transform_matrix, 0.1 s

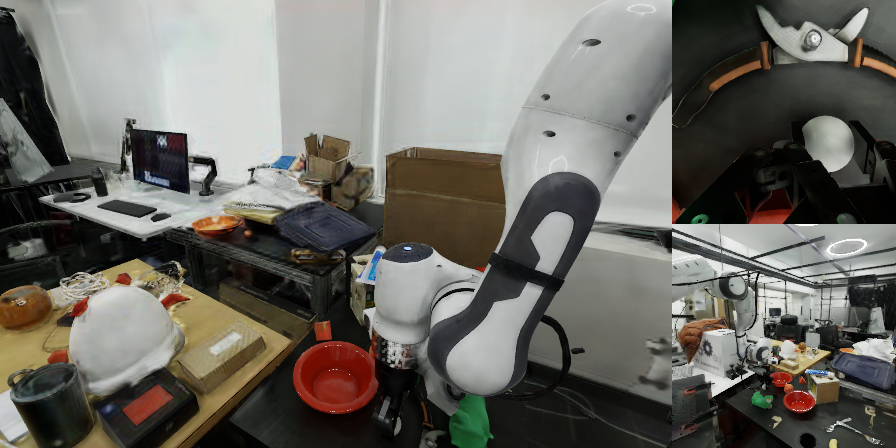R 541 187 30, -2 0 -100, -30 95 0, 39. Camera 333 520 563, 69 -63 -36, -67 -74 1
matrix: -0.952 -0.304 -0.021 0.541 -0.304 0.953 -0.002 0.187 0.021 0.005 -1.000 0.030; gripper: 0.039

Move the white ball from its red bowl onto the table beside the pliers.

matrix: -0.951 -0.309 -0.002 0.546 -0.309 0.951 -0.004 0.190 0.003 -0.004 -1.000 0.024; gripper: 0.041
